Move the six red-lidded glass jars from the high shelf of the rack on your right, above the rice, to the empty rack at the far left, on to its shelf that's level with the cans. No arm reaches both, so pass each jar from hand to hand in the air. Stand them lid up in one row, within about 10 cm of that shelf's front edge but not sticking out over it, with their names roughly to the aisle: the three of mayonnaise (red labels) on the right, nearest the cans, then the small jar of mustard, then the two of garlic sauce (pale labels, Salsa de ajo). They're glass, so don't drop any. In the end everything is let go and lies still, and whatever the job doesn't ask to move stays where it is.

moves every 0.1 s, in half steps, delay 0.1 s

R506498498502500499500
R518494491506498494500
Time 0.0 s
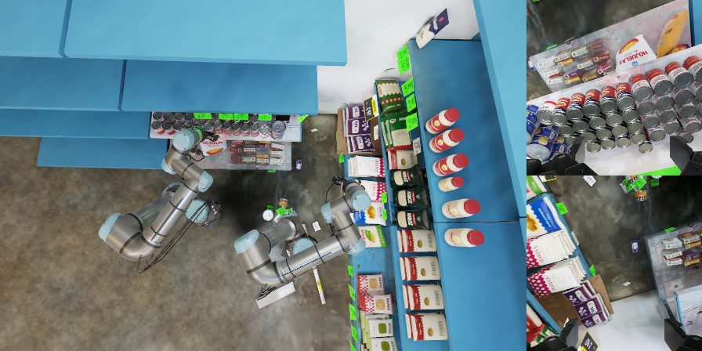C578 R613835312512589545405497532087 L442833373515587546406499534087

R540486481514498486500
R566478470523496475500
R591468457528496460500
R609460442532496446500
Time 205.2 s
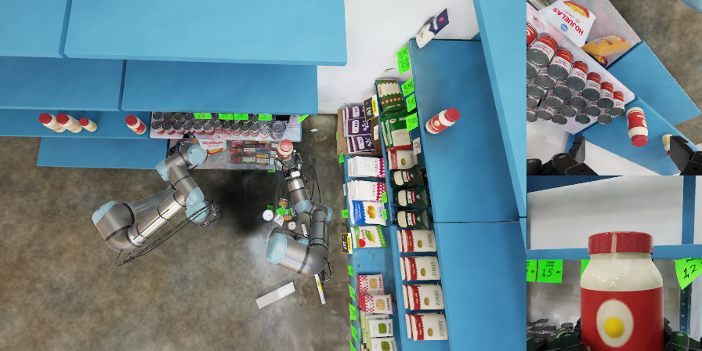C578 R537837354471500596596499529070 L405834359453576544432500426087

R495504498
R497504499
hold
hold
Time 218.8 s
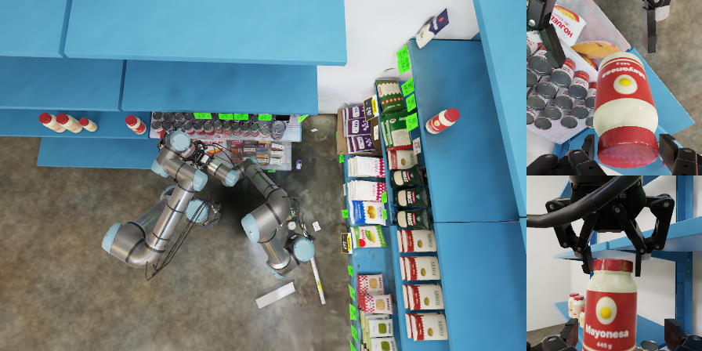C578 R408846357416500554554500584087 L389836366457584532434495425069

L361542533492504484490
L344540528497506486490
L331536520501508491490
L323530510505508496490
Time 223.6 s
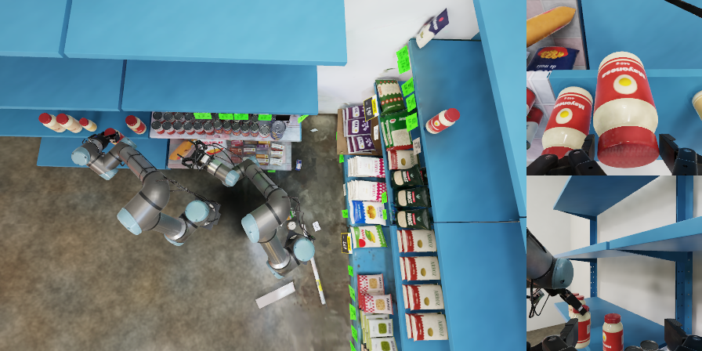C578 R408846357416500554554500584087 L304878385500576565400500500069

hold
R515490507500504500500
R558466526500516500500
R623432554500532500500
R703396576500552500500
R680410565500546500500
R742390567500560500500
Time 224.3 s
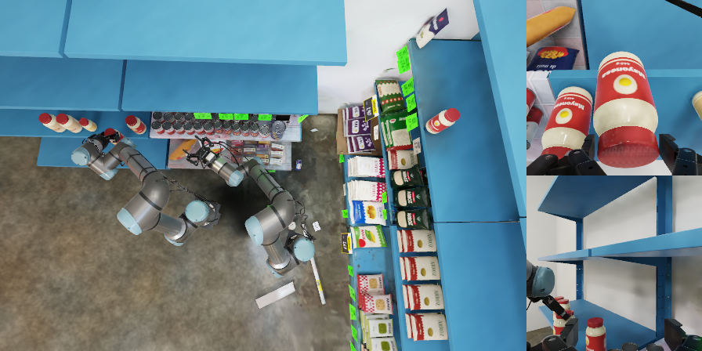C578 R424837364424500565565500576087 L304878385500576565400500500069

R686420544500546500500
R751402538499560498500
R697428523499546498500
R763414511499562498500
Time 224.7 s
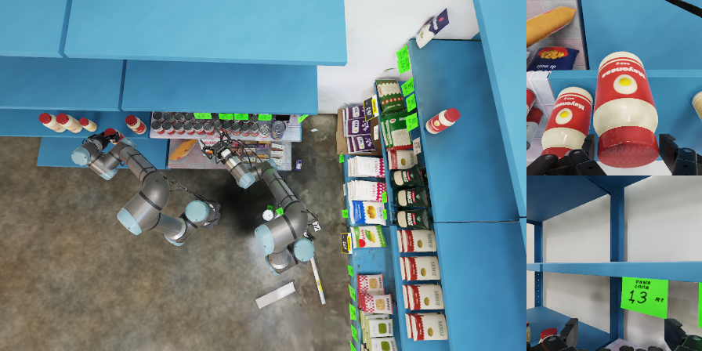C578 R446827369438500579579500562087 L304878385500576565400500500069

R705438503500548500500
R764430485500562500500
R703450481500548500500
R752448457500560500500
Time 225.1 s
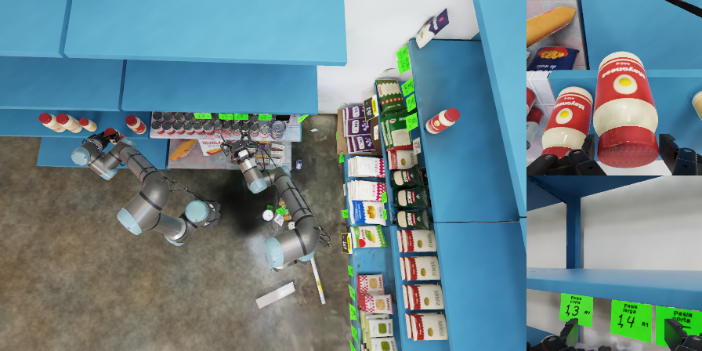C578 R474818370458500591591499542087 L304878385500576565400500500069

R776452434500566500500
R725464441500554500500
R726472426500556500500
R700482423500552500500
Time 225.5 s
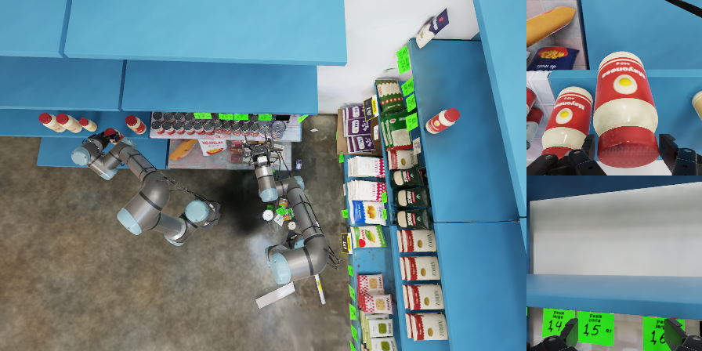C578 R504812364481500598598499519087 L304878385500576565400500500069

R662490432500544500500
R615496448500530500500
R569500467500518500500
R538502482498510501500
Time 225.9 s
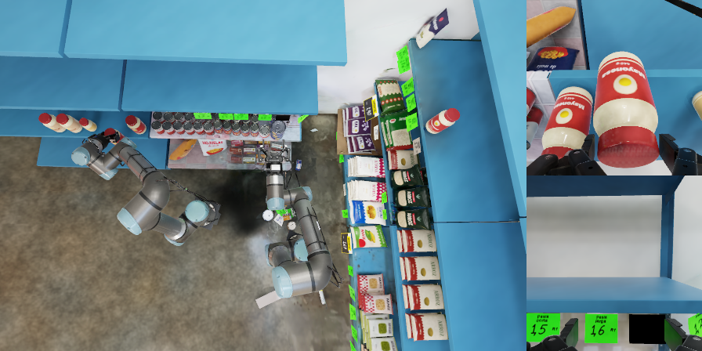C578 R525810356500500600600500500087 L304878385500576565400500500069

R518502491
R509502497
R504502499
hold
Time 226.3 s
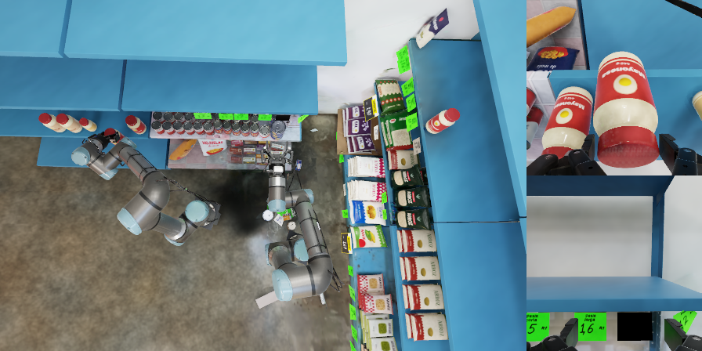C578 R527810355502500600600500498087 L304878385500576565400500500069

hold
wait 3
R512498511502502499500
R550490539502512499500
R611478579502528499500
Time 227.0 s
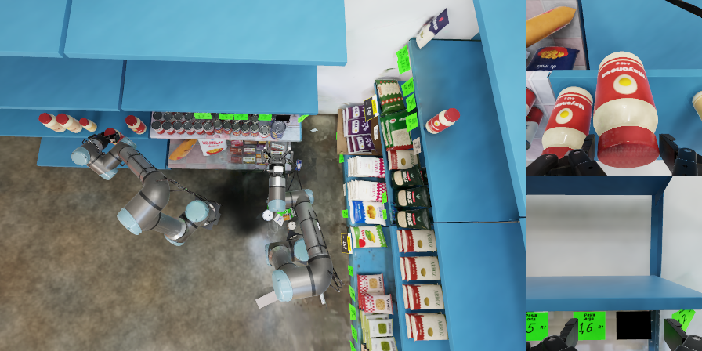C578 R528810355503501600600500497087 L304878385500576565400500500069

R690464621500544500500
R672468607500540500500
R739462627500554500500
R689472594500540500500
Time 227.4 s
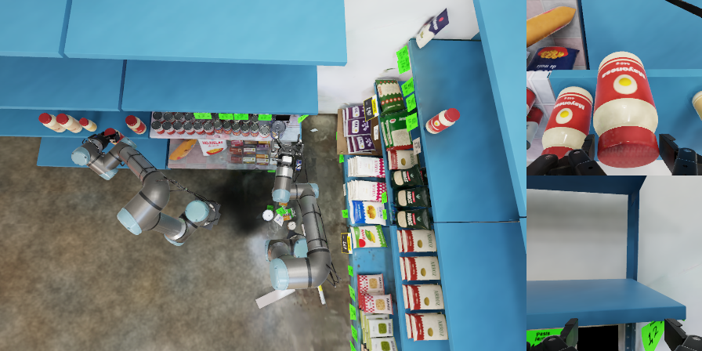C578 R548807368519500598598500481087 L304878385500576565400500500069

R766466609500556500500
R711474580500542500500
R802468586500558500500
R740476561500546500500
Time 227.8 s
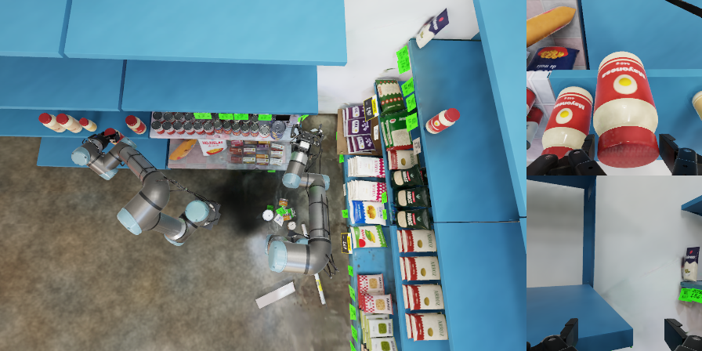C578 R575803380538500592592500462087 L304878385500576565400500500069

R829472555500562500500
R761480535500548500500
R846478517500562500500
R767484505500548500500
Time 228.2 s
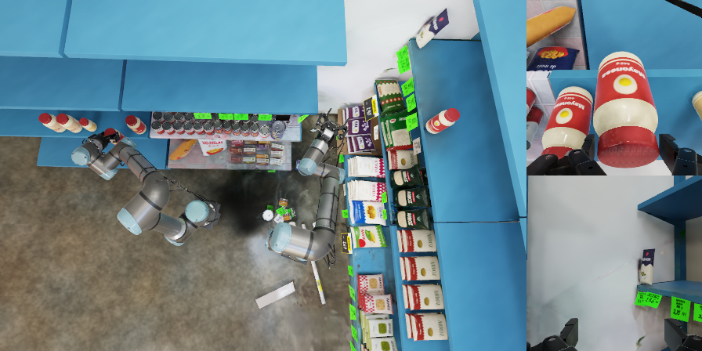C578 R610800386558501581581500442087 L304878385500576565400500500069

R843484480500560500500
R763488476500546500500
R825490446500556500500
R746492451500542500500
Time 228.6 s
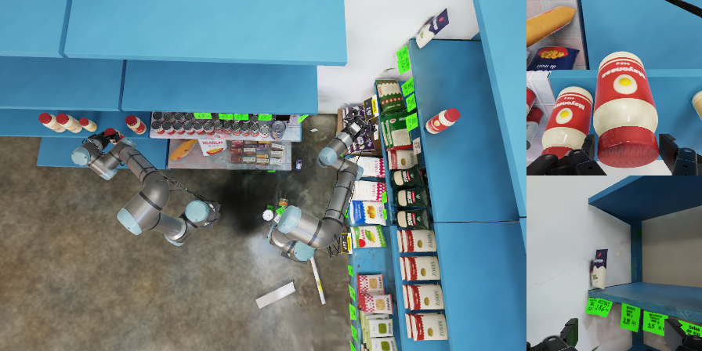C578 R642799385573501568568500427087 L304878385500576565400500500069

R789494423500550500500
R717496436499538498500
R739498415499542498500
R730500406499542498500
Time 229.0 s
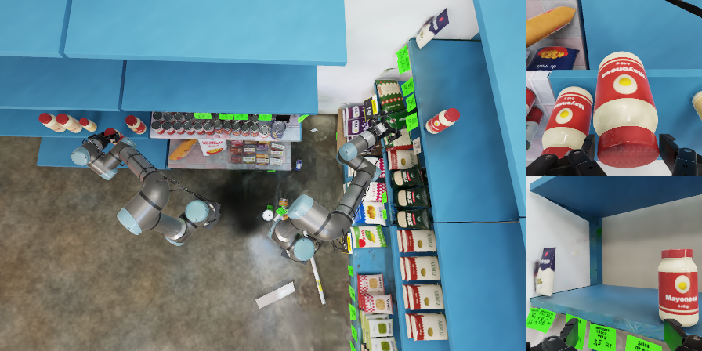C578 R674798378585501553553500415087 L304878385500576565400500500069

R696500413500536500500
R642500435500526500500
R589500458500516500500
R547500477500508500500
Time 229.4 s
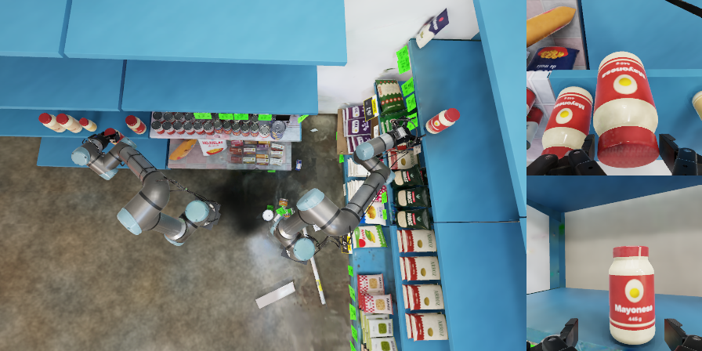C578 R697798368592500540540499408087 L304878385500576565400500500069

R523500488
R513500493
R508500497
R504498499
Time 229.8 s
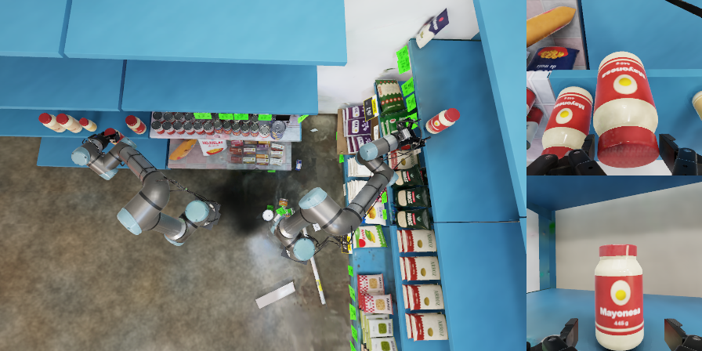C578 R701798366593501538538499407087 L304878385500576565400500500069

hold
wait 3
R508500506 L500500511
R518500508 L501502521
R528500513 L501502532
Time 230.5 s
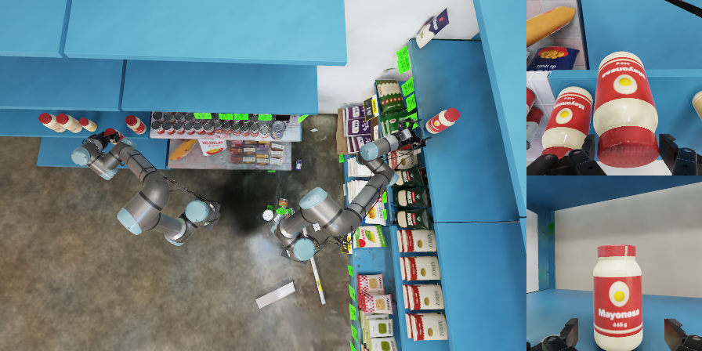C578 R702798366593500538538499407087 L304878385500576565400500500069

R535500515 L500502540
R538500516 L500502542
R540500516 L499502545
R541500515 L500502547
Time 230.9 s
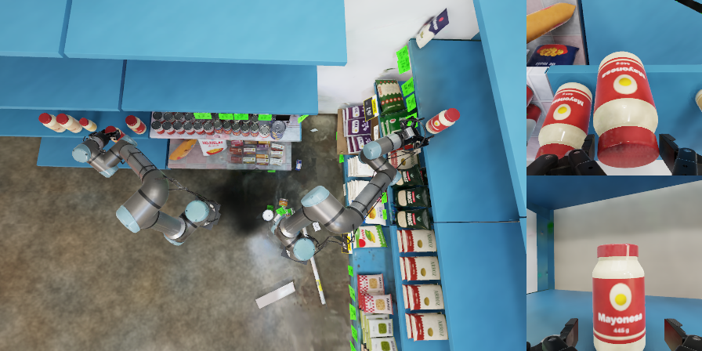C578 R705798368593500538538499407087 L304879389500576564400500500069

R541500515 L500502547
R542500517 L500502547
R542502517 L500502547
R542502517 L500502547
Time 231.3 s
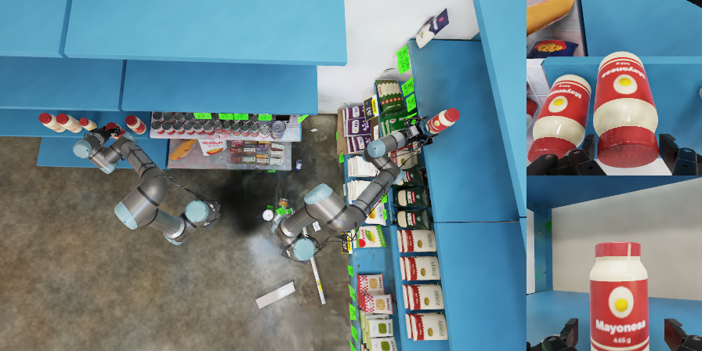C578 R711798370593500538538499407087 L304879395500576564400500500069

R542502517 L502502546
R542502517 L502502546
R542500517 L502502546
R540500516 L500502547
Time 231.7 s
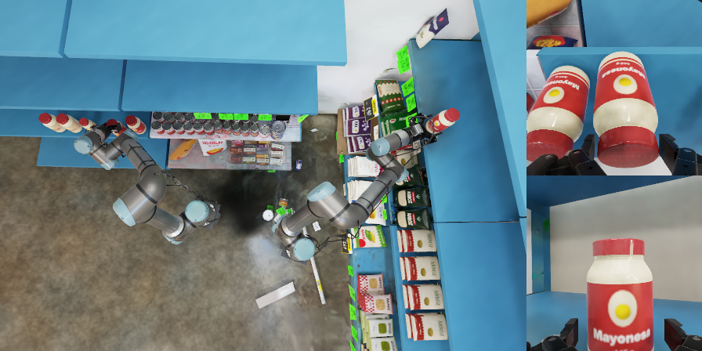C578 R715798372593500538538499407087 L304880399500576564400500500069

R537500514 L500502547
R534502513 L499504545
R532502512 L500506542
R522502509500500500460 L499510534
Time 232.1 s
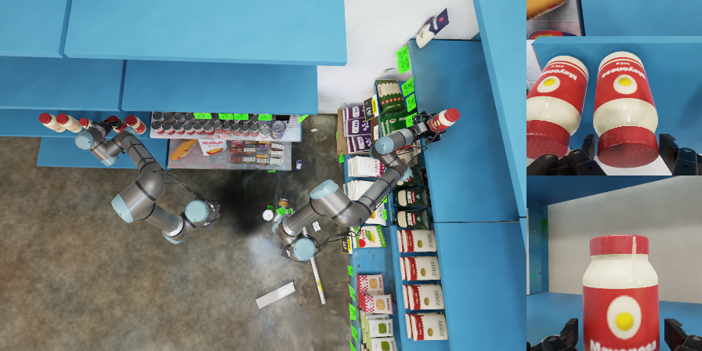C578 R720798374593500538538499407087 L304881405500576564400500500069

R515502505500500500460 L501514525
R510500503500500500460 L500514517
R504500501 L500514511
R503500501500500500460 L501510508
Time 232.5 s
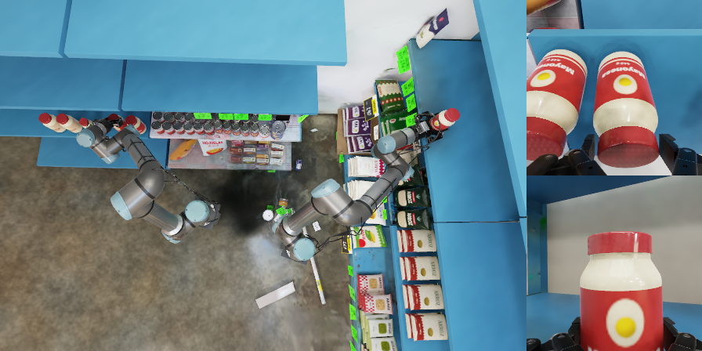C578 R722798375593500538538499407073 L304882408500576564400500500069

R502500499500500500460 L499506504
R497492499500500500460 L501504504500500500514
R492482496500500500460 L501504502500500500511
R483476493 L501502502500500500511
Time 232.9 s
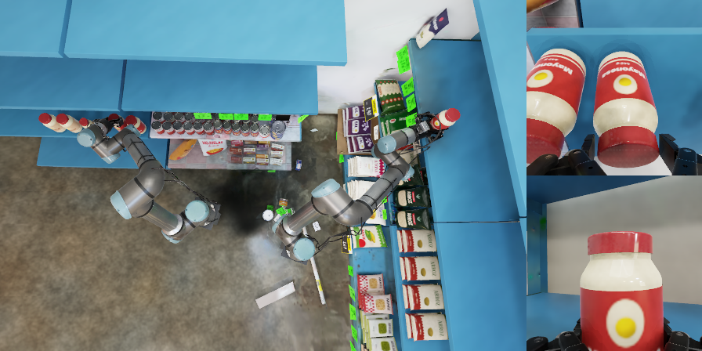C578 R722798375593500538538499407070 L304883408500576565400500500069

R474470488 L501502502500500500511
R465464485 L501494496500500500510
R460464482 L502486487
R458466483 L502478480
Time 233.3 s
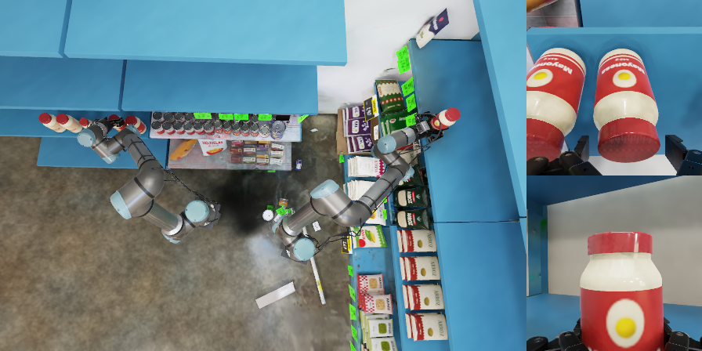C578 R720795374593501538538499407070 L304883409500576565400500500080

R458466483 L501470474
R457466481 L500468470
R457466481 L499466468
R457466481 L499468466
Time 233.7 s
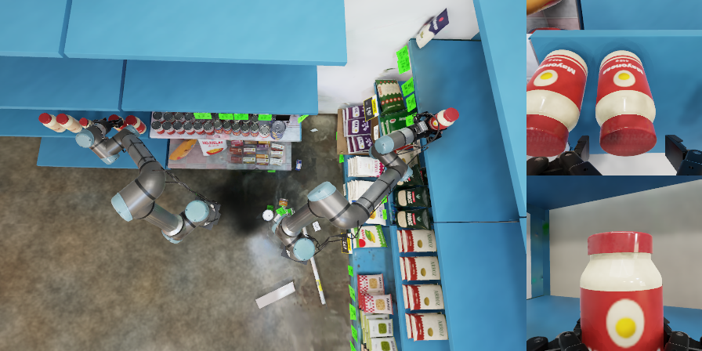C578 R716792372593501538538499407070 L304880406500576565400500500080

R457466481 L500470464
R458468483 L500472464
R460470484 L501476466
R465472485 L500480470
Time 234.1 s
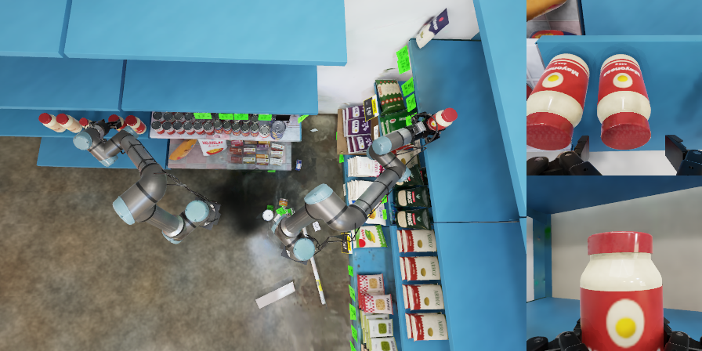C578 R712789370593501538538499407070 L304877402500576565400500500080

R469474485 L501482472
R472476487 L499484475
R474478488 L500486477
R475480490 L500486477
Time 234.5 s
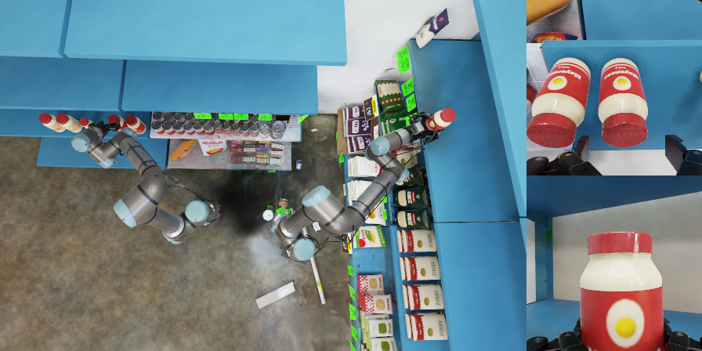C578 R708787369593501538538499407070 L304874399500576565400500500080

R478482491 L501488478500500500507
R478482491 L502488480500500500507
R480484490 L500490483500500500507
R482484492 L501492485499500498507
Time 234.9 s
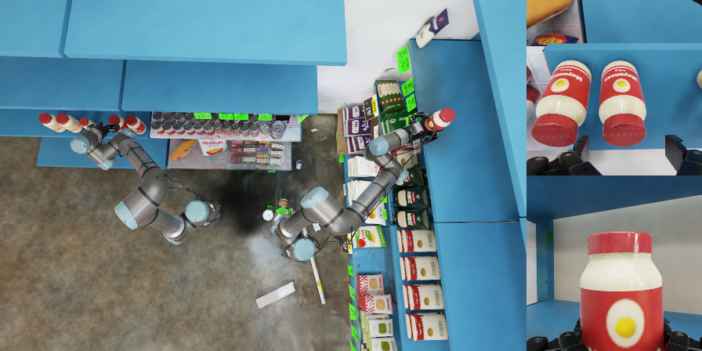C578 R706785368593501538538499407070 L304873397500576565400500500083

R482486492 L499492485
R485486493 L499492485
R485488493 L500492487
R487488494 L500492489
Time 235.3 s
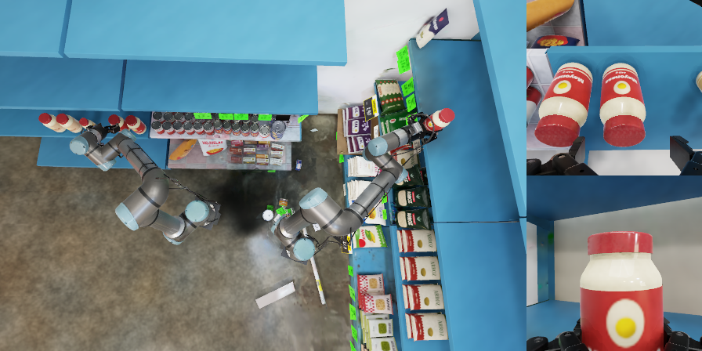C578 R704784368593501538538499407070 L304872395500576564400501500087

R487488494 L499492492
R487490494 L499492492
R487490494 L499494492
R487490494 L499494492
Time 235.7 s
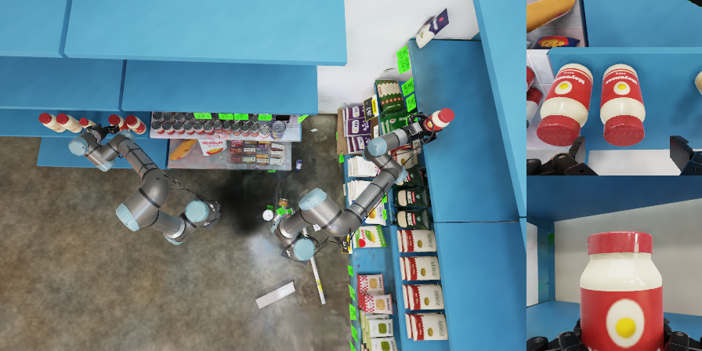C578 R704783367593501538538499407070 L304872394500576564400501500087

R487490494 L499494492
R487490494 L501494491
R489490493 L501494491
R489490493 L501494491
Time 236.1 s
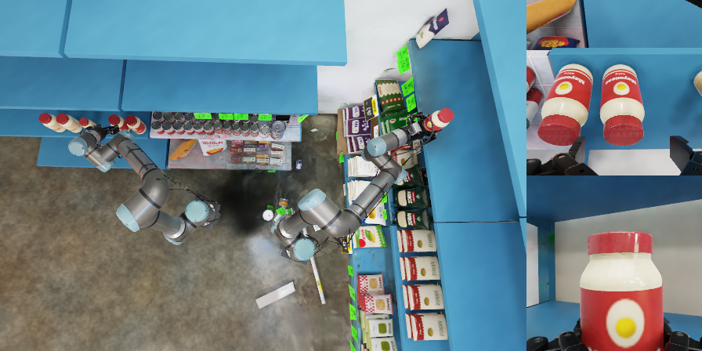C578 R703783367593501538538499407070 L304871394500576565400501500087

R489490493 L500494489
R490490495 L500494489
R490490495 L501496491
R490490495 L500498494
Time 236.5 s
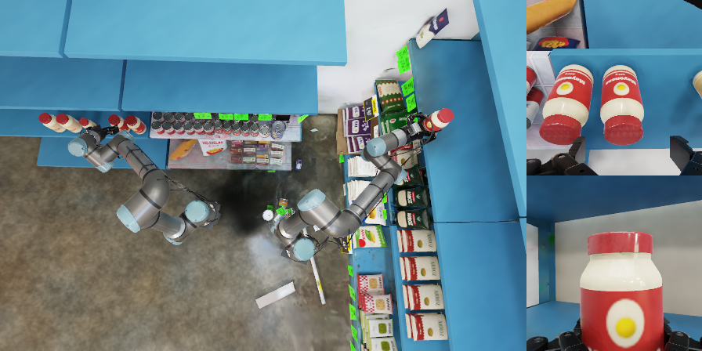C578 R702782367593501538538499407070 L304870393500576565400501500087

R492492496 L501498496
R492492496 L501498496
R494494496
R494494496
R495494498
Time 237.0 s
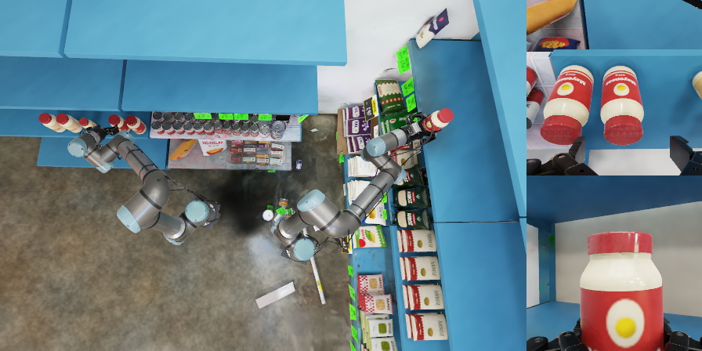C578 R702782366593501538538499407070 L304870392500576565400501500087

R495496498
hold
hold
hold
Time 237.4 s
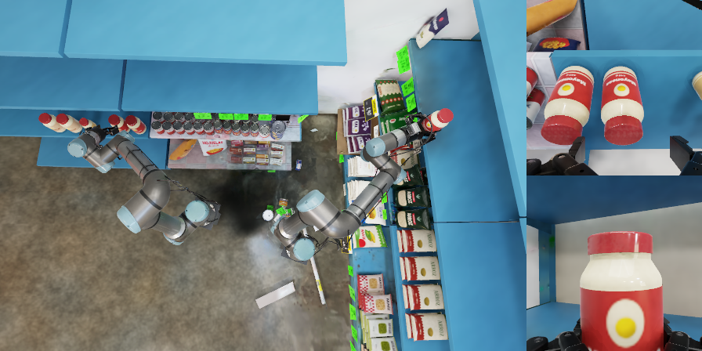C578 R701781366593500538538499407070 L304870392500576564400501500087

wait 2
L503498501498498501500
L514490497496492499500
L531476491490482497500
L551460482486470496500
L568444471483458493500
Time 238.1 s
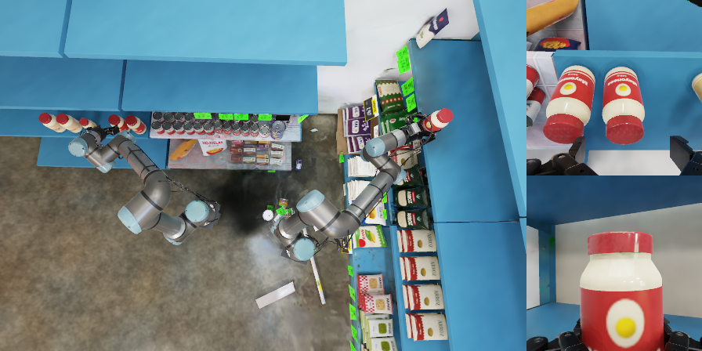C578 R701781366593500538538499407070 L306868391498578563400501495087

L583430458481448494500
L592420442482438496500
L595414428484432497500
L594412413489426500500
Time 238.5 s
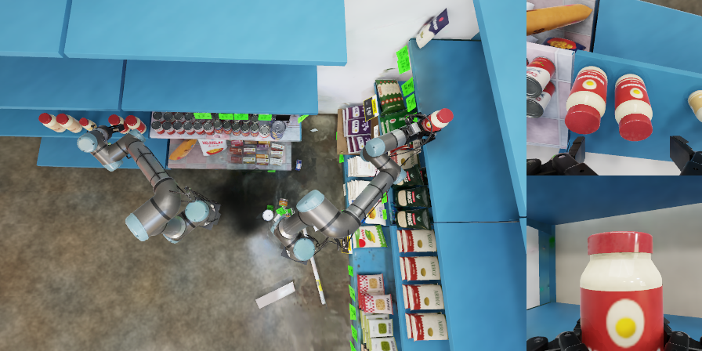C578 R701781366593500538538499407070 L315861387488582556403502476087

L587414403494426502500
L578418398499426504500
L566426398503432508500
L554436407507438508500
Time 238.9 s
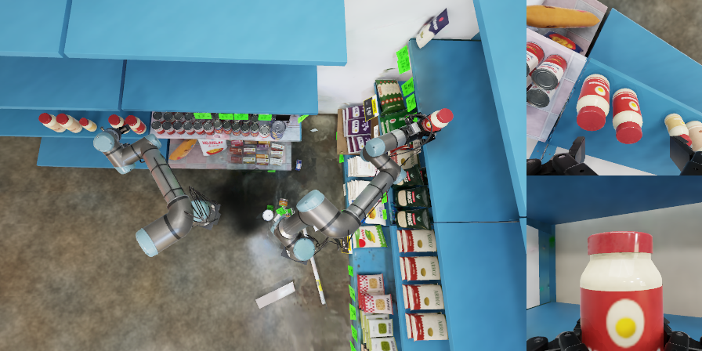C578 R701781366593500538538499407070 L327849375470584545417500445087

L541448419507450508500
L529462439506462506500
L518476460506476504500
L509486478503486503500
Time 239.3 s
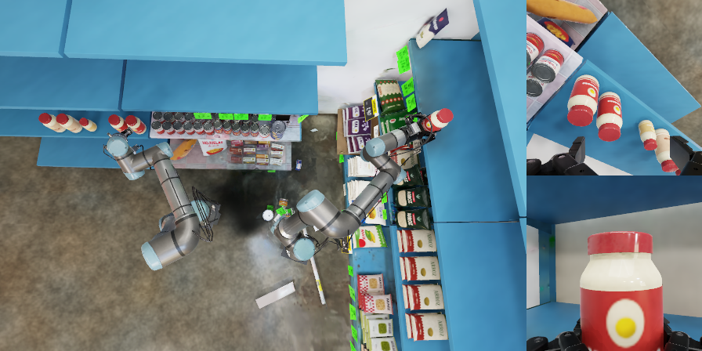C578 R701781366593500538538499407070 L331844366460582541428500430087

L504492488503494501500
L502496495
hold
hold
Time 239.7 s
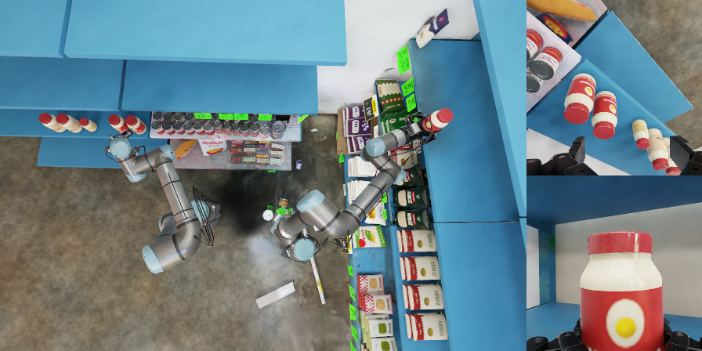C578 R701781366593500538538499407070 L332842364458581540431500427087

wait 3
L505502502
L518502508499498498500
L540504516498498494500
L566504523495496491500
L594506530493496487500
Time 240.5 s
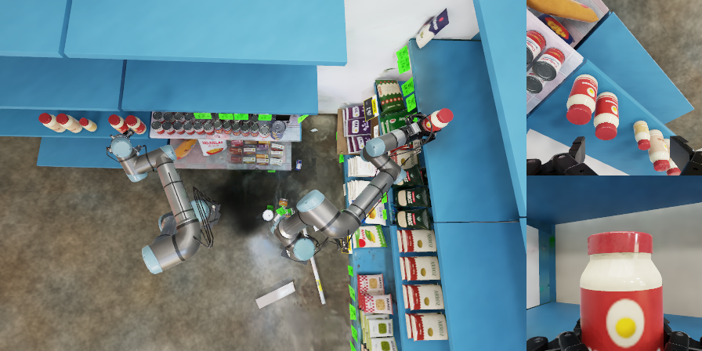C578 R701781366593500538538499407070 L334843365458582540432501427087

L620504534491494486500
L643502532491494486500
L660502526490492489500
L672500517488492491500
